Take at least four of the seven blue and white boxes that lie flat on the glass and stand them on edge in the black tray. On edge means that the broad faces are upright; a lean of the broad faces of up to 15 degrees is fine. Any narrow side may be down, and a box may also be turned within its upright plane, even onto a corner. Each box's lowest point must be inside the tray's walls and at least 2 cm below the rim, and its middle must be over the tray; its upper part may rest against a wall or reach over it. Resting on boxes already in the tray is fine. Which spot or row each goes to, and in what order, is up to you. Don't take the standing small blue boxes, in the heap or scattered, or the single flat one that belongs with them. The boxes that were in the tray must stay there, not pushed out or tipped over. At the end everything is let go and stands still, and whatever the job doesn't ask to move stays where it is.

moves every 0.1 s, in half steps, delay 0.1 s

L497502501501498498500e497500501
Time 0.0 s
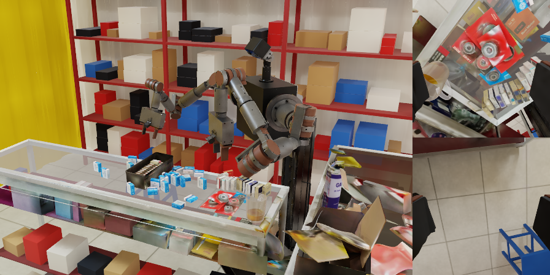C520 R414694803477597490416486552072e450677862 L508641599501600500468500595072e544618555

R497496497 L490510509501492492500e488496509
R497496497 L481518517500482483500e475492517
L475528523498474476500e464490525
L469538527493466470500e455490533
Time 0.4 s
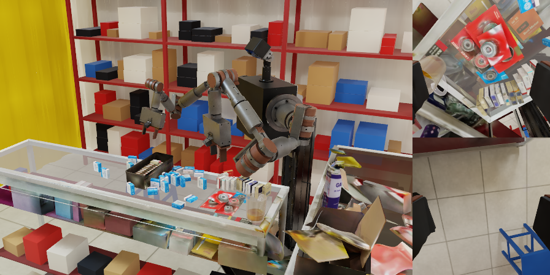C520 R414694803478597490416486552072e450677862 L506643600509600500458504591072e541617558

L464546530488458466500e447488543
L461554533482452466500e442486552
L457560532474446465500e437486560
L457566525465440467500e435486571
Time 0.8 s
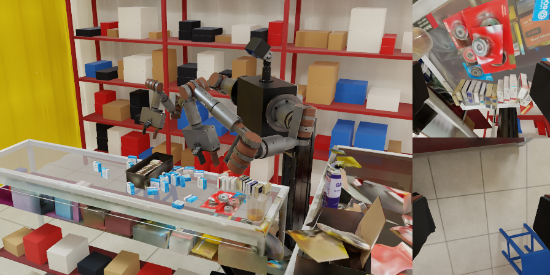C520 R414694803478597490416486552072e450677862 L498654607534594497432527569072e529615567

L459570520456436470500e435488577
L460568511449436476500e437490582
L459564503443436482500e442492586
L460558492438438491500e447496590
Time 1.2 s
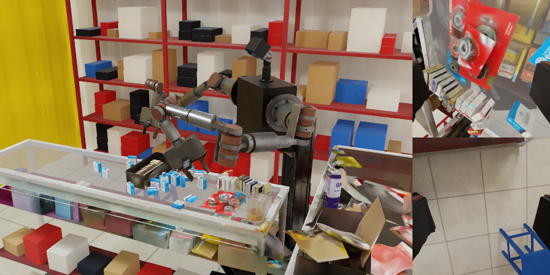C520 R414694803478597490416486552072e450677862 L489668610556582489419557514072e516612584

L460550486433440498500e454498590
L460536480433444504500e460500590
L461526473435450511500e467504584
L459514471439456517500e474504576
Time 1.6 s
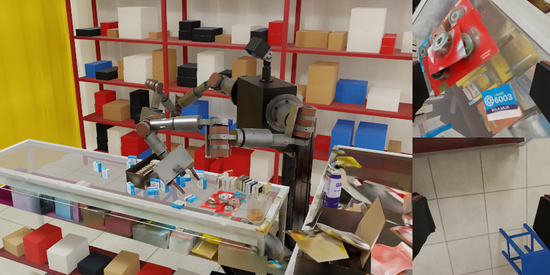C520 R414694803477597490416486552072e450677862 L480677606564574477427547450072e506612603

L462504474445462519500e479506571
L467496478454470518500e485506561
L472494482462478517500e489506549
L479494488474484514500e493504533
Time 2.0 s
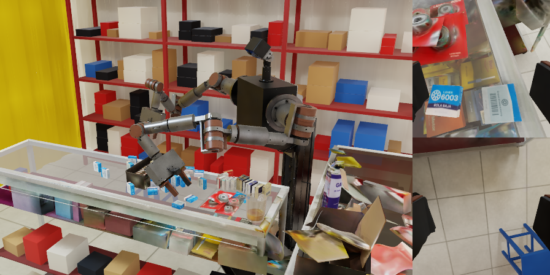C520 R414694803477597490416486552072e450677862 L472677601562571466442512420072e502613616

L486494491485492507500e495504520
L495500496495498502500e499502508
hold
hold
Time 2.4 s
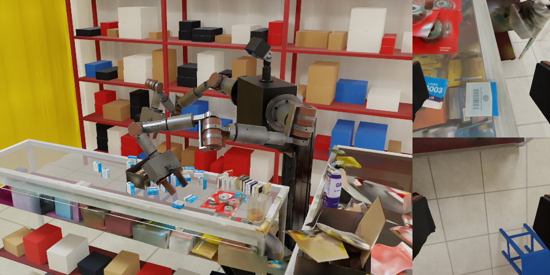C520 R414694803477597490416486552072e450677862 L470676601560570462446500416072e501613621

hold
hold
L496512499501500503495
L494524500502498505495
L495528502504498506491
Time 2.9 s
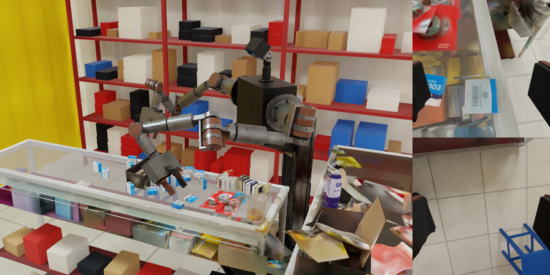C520 R414694803477597490416486552072e450677862 L469677601559571462446500416069e501613621

L495528502504498506491
L496528501504498506491
L496528501504498506491
L496526501502498505492e500492500
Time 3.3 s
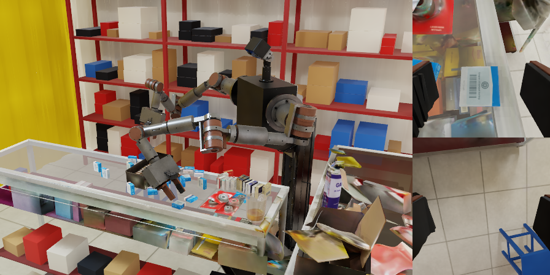C520 R414694803477597490416486552072e450677862 L468683601556575465447500415057e501614619

L498524499501500503495e499496510
L501522498
L500516500
L500514500
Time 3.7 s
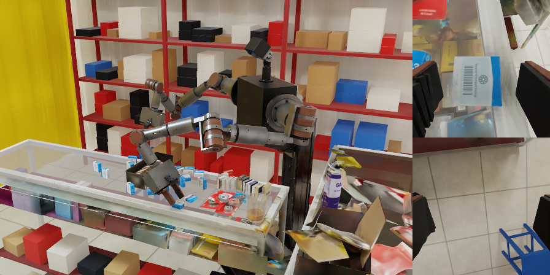C520 R414694803477597490416486552072e450677862 L468688601555577467448500414052e501614619

L500516500
L500512500
L500508500e497496514
L500506500500500500495e498494512
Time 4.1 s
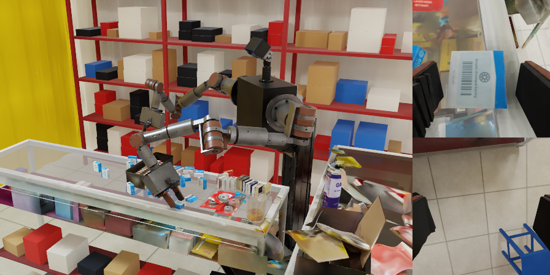C520 R414694803477597490416486552072e450677862 L468691601555577467448500414052e501616619

L500500500500500500495
L500500500500500500491
L495508507502502501491
L499502502500500500491
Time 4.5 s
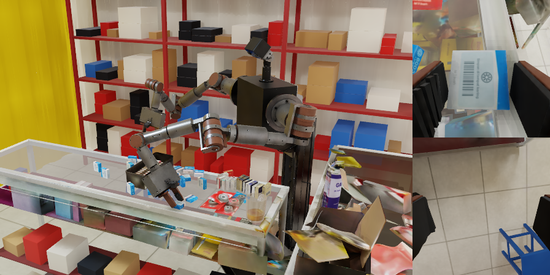C520 R414694803477597490416486552072e450677862 L468692601555577467449500414042e501615621

L500500500500500500491
L500500500500500500491
L500502500500500500495
L501490496500500500495
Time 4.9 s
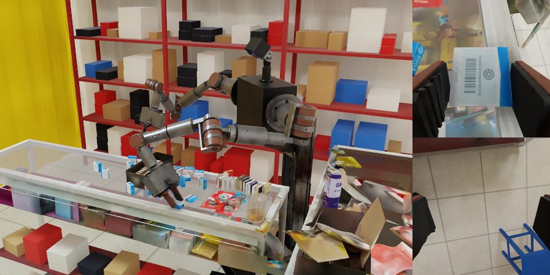C520 R414694803477597490416486552072e450677862 L467692601555577467448500414040e501615621

L501478496500500500495
L501474498505512498506
L501474498510522495500
L501474498510524495500
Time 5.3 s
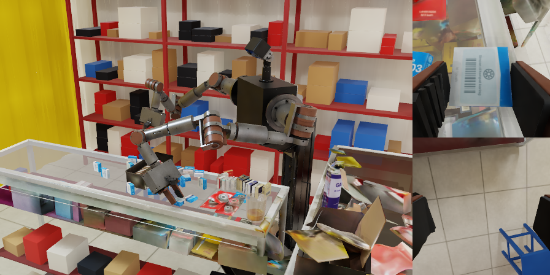C520 R414694803477597490416486552072e450677862 L468688601554577465443503418040e501611620

L498474499510524495500e506458502
L498484499531550479500e504480501
L501494498548574466500
L500502500553578463500
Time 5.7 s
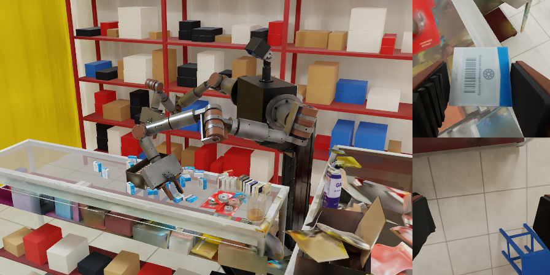C520 R414694803477597490416486552072e450677862 L467683601551578463421525444040e502606618

L499500502554580462500
L501502503552580461500
L500502500551578463500
L500502500554578462500
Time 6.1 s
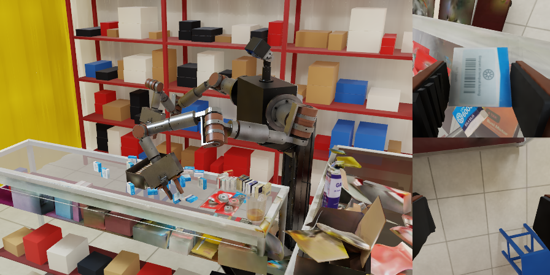C520 R414694803477597490416486552072e450677862 L467684601551577462421560516040e503608616

L500502500554578462500
L499502502551578463500
L499502502551580463500
L500500500554580462500
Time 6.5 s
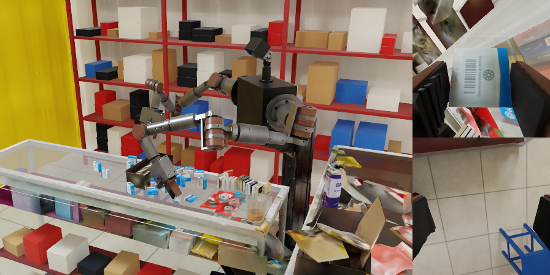C520 R414694803477597490416486552072e450677862 L467684601551577462472556578040e503610614

L500500500554578462500
L500502500554580462500
L500502500551578463500
L500502500549574464500
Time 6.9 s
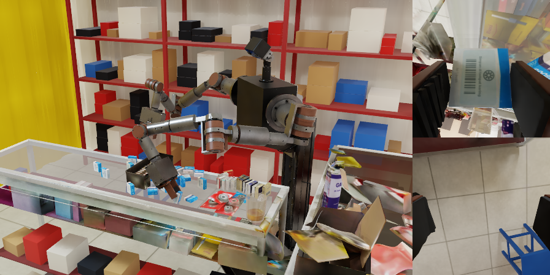C520 R414694803477597490416486552072e450677862 L467684602551577462541517590040e503612613

L502502501548572466500
L501502503526538481500
L499500502503506497500
hold
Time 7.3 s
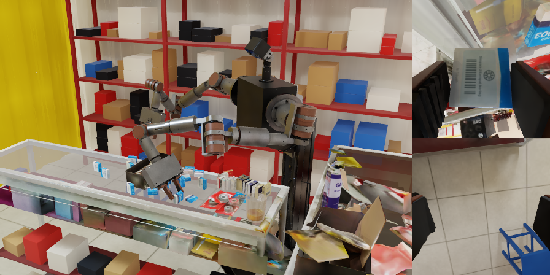C520 R414694803477597490416486552072e450677862 L467684601551577463572485568040e503613612

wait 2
L487498508499508502500e499494508
L449490531497534509500e494482536
L407476565492564516500e493466569
L378458599488586517500e494454597
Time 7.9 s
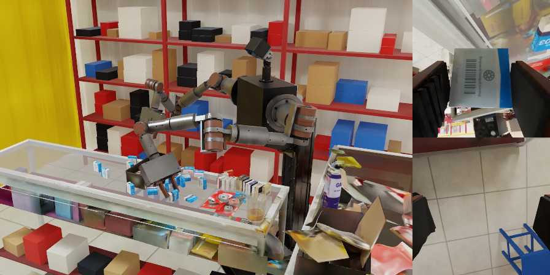C520 R414694803477597490416486552072e450677862 L459682606540579453584490554040e502611618

L363442630482600515500e500450616
L370434654476604513500e510452618
L393434660473596510500e516458607
L427446637475574506500e518470587
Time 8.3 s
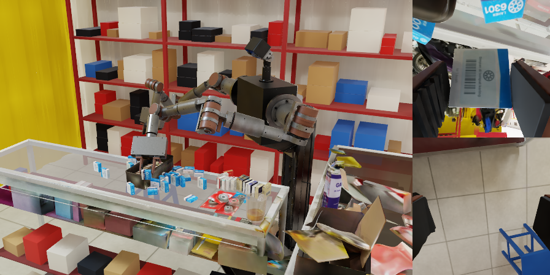C520 R414694803477597490416486552072e450677862 L431671634486572432598502482040e503602640

L461468588482544502500e512484555
L488488534494516500500e505494521
L498498506
hold
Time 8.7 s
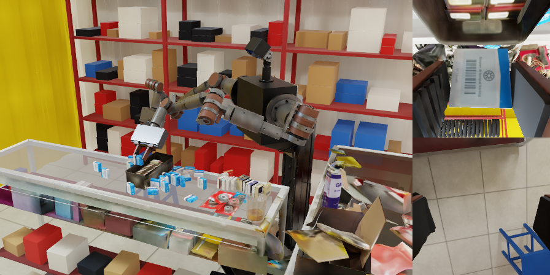C520 R414694803477597490416486552072e450677862 L424665651465564432589500454040e505598651

hold
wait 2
L501512498
L501524498
L499528497497500501500
